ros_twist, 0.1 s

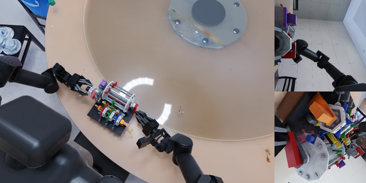R 304 -147 91, 32 91 -27, 64 0 77, 18. L 268 141 176, 0 -97 26, -100 0 1, 42. Camera 162 -221 1010, 26 16 -95, 52 -85 0

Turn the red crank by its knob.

right_twist: {linear: {x: -0.046, y: 0.004, z: 0.026}, angular: {x: 0.00, y: 0.00, z: 0.00}}
right_gripper: {position: 0.000}
left_twist: {linear: {x: 0.000, y: 0.000, z: 0.000}, angular: {x: 0.00, y: 0.00, z: 0.00}}
left_gripper: {position: 0.042}
